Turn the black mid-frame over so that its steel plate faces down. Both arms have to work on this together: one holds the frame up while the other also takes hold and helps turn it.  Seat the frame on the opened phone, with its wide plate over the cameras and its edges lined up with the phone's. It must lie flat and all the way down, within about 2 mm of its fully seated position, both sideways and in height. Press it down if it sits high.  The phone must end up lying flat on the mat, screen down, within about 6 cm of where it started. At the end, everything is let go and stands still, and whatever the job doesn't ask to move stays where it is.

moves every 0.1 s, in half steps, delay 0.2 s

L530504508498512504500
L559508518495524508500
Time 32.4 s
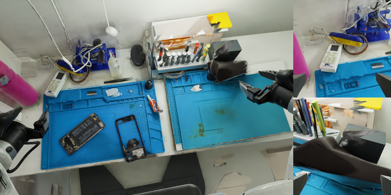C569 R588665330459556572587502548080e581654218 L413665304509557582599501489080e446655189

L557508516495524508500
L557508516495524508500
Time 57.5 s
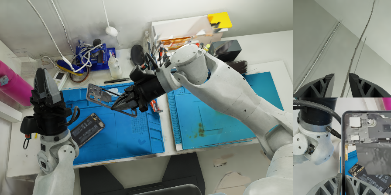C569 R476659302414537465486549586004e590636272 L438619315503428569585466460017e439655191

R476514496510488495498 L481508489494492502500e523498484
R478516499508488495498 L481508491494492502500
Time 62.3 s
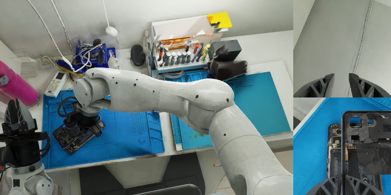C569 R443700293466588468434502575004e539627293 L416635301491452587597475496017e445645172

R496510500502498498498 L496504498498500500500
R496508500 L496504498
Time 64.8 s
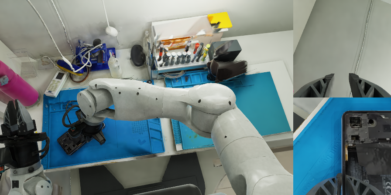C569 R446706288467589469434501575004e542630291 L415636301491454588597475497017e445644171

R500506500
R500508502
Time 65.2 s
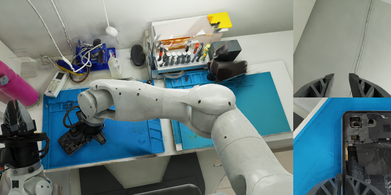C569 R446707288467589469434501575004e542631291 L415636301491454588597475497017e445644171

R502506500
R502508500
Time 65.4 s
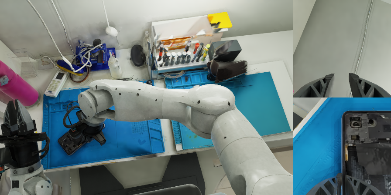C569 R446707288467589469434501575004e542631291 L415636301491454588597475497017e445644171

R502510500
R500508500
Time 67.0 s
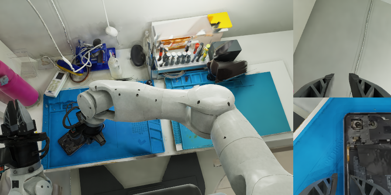C569 R446706287467589469434502575013e542630291 L415636301491454588597475497017e445644171

R505424518
R501472512
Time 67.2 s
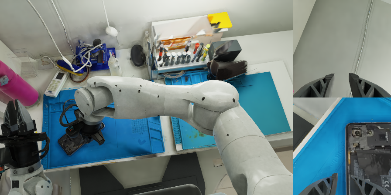C569 R447697287468589468434502575013e543628293 L415636301491454588597475497017e445644171

R502496502
hold
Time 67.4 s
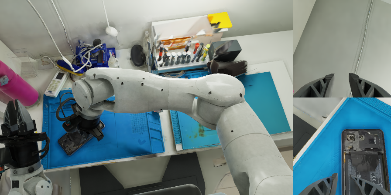C569 R447691289467589469434501575013e545625295 L415636301491454588597475497017e445644171

hold
hold
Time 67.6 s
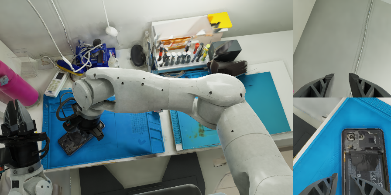C569 R447691289467589470434501575013e545625295 L415636301491454588597475497017e445644171

hold
hold
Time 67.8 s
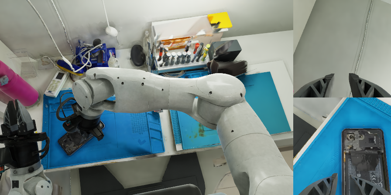C569 R447691289467589470434501575013e545625295 L415636301491454588597475497017e445644171

hold
hold
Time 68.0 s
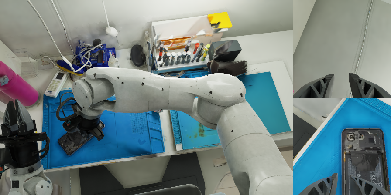C569 R447691289467589469434501575013e545625295 L415636301491454588597475497017e445644171

hold
hold
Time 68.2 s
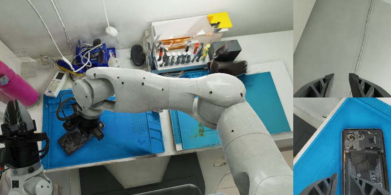C569 R447691289467589469434501575013e545625295 L415636301491454588597475497017e445644171

hold
hold
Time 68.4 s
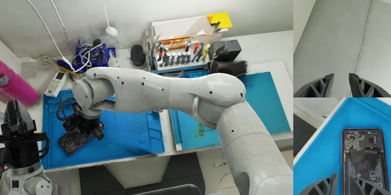C569 R447691289467589469434501575013e545625295 L415636301491454588597475497017e445644171

hold
hold
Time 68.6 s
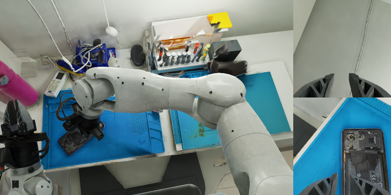C569 R447691289467589469434501575013e545625295 L415636301491454588597475497017e445644171

done
